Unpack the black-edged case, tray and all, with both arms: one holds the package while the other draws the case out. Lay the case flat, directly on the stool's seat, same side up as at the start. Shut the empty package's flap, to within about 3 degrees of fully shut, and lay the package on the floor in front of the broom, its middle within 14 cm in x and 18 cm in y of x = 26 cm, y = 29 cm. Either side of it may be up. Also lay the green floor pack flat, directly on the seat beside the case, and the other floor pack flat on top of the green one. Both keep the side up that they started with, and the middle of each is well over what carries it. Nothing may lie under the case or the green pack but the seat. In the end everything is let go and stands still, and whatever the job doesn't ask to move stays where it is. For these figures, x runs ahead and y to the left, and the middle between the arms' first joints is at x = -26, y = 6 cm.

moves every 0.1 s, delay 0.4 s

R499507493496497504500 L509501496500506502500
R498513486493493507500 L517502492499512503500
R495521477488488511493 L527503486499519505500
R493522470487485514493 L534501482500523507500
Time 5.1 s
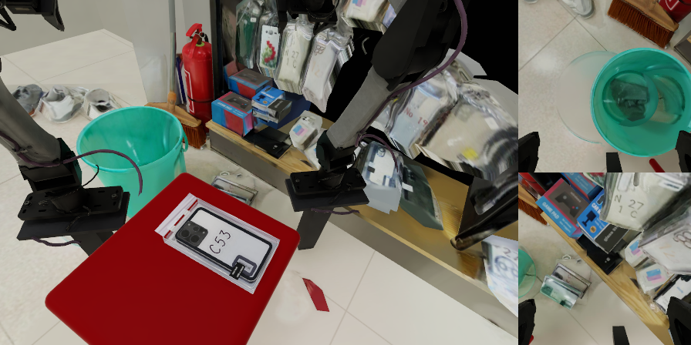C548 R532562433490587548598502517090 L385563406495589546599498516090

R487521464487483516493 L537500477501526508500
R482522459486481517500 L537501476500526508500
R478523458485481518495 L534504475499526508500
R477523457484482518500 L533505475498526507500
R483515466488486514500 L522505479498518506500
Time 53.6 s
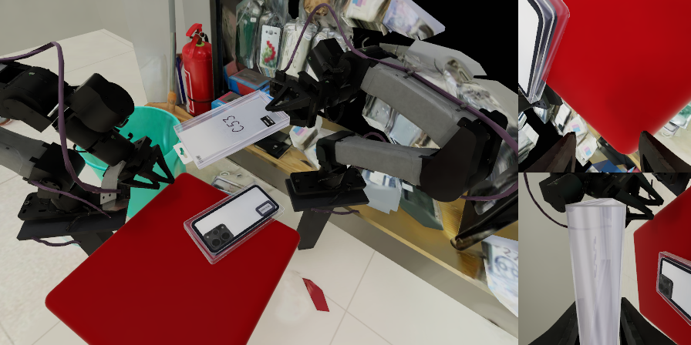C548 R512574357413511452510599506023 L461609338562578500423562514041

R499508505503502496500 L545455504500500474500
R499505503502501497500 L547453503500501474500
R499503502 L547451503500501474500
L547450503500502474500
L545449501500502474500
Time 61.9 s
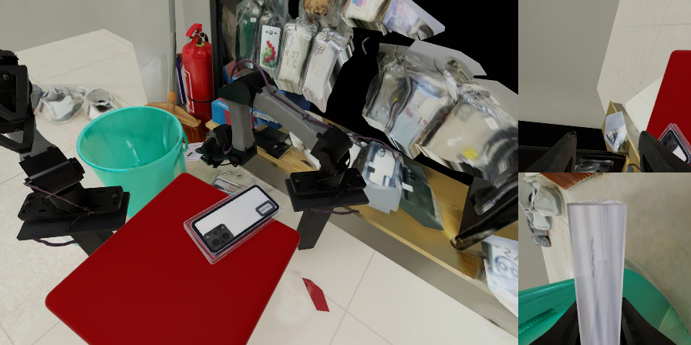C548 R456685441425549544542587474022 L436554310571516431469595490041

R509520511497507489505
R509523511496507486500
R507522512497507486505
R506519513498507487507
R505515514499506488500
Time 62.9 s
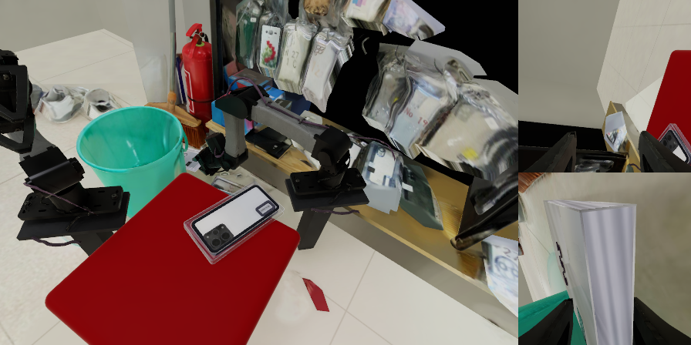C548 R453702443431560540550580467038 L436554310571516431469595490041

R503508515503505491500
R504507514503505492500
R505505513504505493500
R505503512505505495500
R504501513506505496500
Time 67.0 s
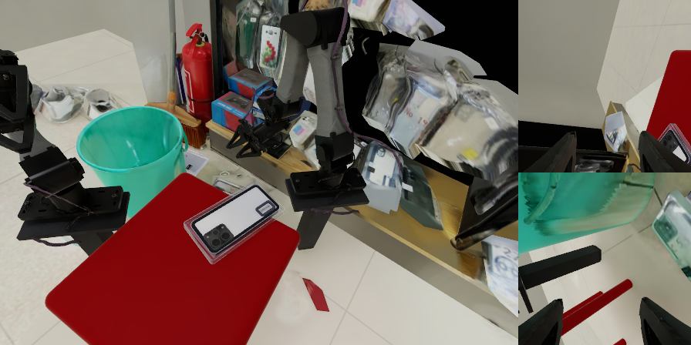C548 R492649408421556474555583513052 L436554310571516431469595490041

R515453435489479508500
R515445429489476509500
R512454445489482508500
R514457448488483507500
R515456448488482507500
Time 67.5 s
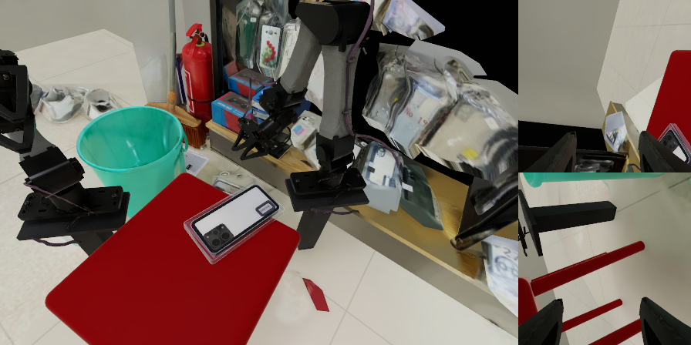C548 R497636392427551454544586525052 L436554310571516431469595490041

R515454445488479509500
R515455448488480509500
R513462459488485507500
R513467464488488506500
R511471469488489506500
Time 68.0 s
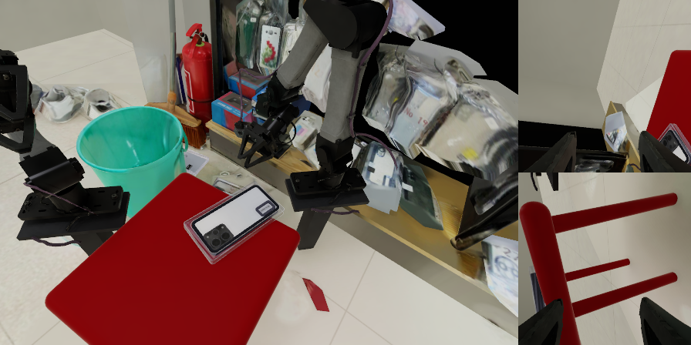C548 R502625373441544432531590532052 L436554310571516431469595490041

R511474471488490505500
R509477475488492503500
R508480478488495501500
R507481482489497500500
R506482484489498500500
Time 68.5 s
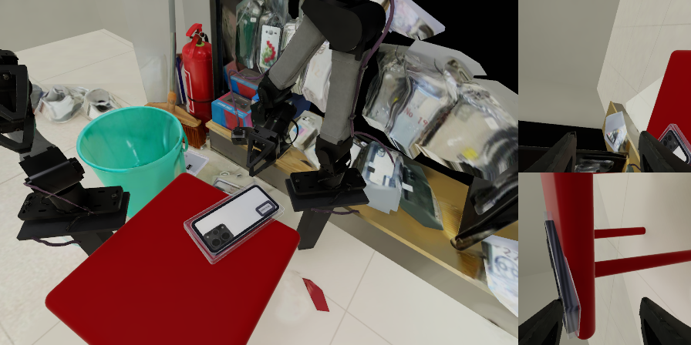C548 R506618360457537418515593534052 L436553310571516431469595490041

R506483485489498499500
R506484485489498498500
R505484485489498498500
R504483488490500498500
R502483491491502498500
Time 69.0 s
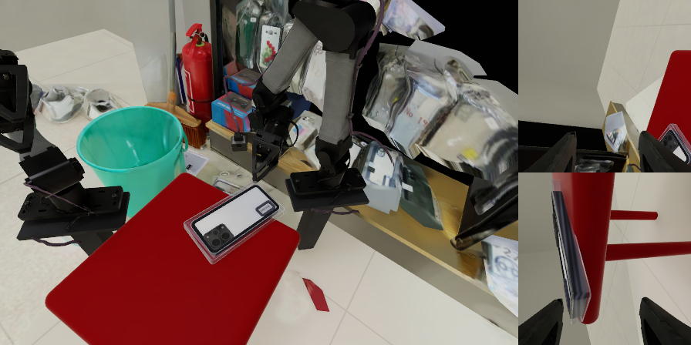C548 R509617354466533412508594532052 L436553310571516431469595490041

R500483493491504497500
R500483494491504496500
R500483494491504496500
R500483494491504496500
R501485494492503496500
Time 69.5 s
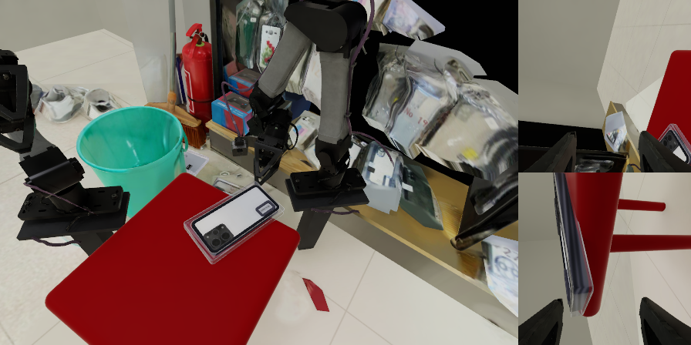C548 R511617351471530409504595530052 L436553310571516431469595490041

R501489495494503496500
R502492497496502497500
R502495498498501498500
R502498498
R502499499
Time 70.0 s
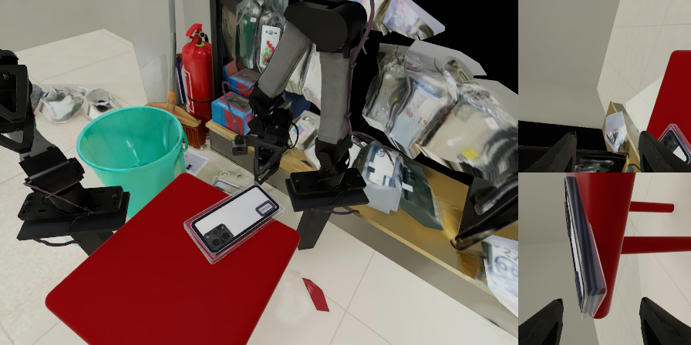C548 R510615350469526409506597525052 L436553310571516431469595490041

R502500499
R502501499
R502501500
hold
hold
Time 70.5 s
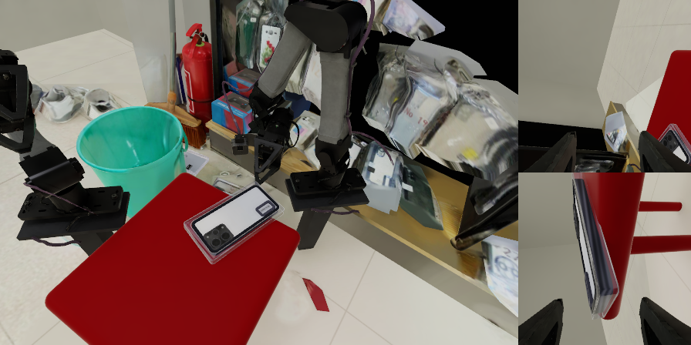C548 R510613350468524408508597522052 L436553310571516431469595490041

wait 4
R500502486
R500502472
R497503468
R488502475500503503500
R480499488499506503500
R478494495498506504500
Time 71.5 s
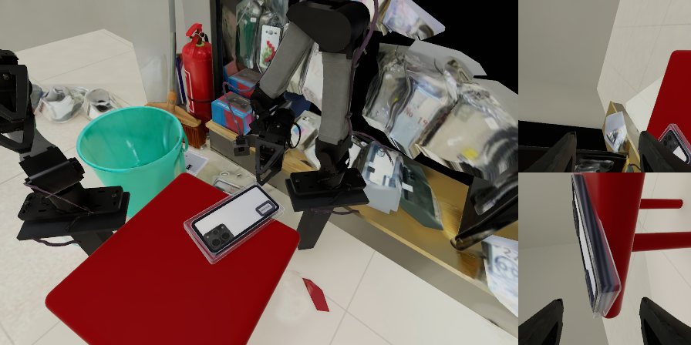C548 R512613347470524408510597522052 L436553310571516431469595490041

R479487501496505502494
R483483502494504500494
R486479501492503499487
R485475500492502500490
R485473499493502501486
